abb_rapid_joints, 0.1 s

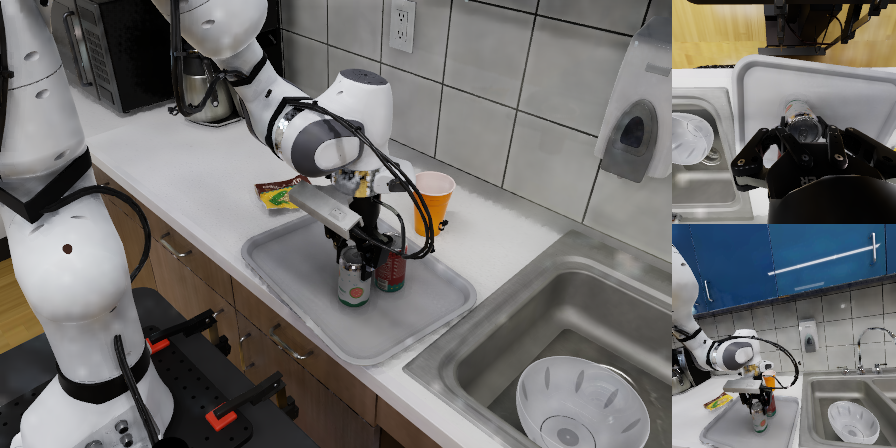R joints -14 -2 4 -152 2 149 -14, 412 -72 86, -3 1 -100, 0 100 1, 58. Camera -140 -603 724, 56 59 -58, 72 -69 0
MoveAbsJ [-13.5,-1.5,3.6,-151.6,1.9,149.0,-14.1], vmax, fine, tool0;
g_MoveTo 58.0;

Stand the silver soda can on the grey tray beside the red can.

MoveAbsJ [-13.7,-0.9,3.6,-152.1,0.4,151.6,-13.0], vmax, fine, tool0;
g_MoveTo 18.1;
